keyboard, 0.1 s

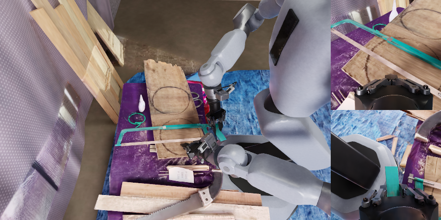R 247 893 555, 19 88 -42, -90 -2 -44, 28. L 70 877 477, -52 66 55, 73 1 68, 0. Camera 938, 0 79 61, 100 0 0

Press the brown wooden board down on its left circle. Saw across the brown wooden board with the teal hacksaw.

R> d1 f1 w1 x28
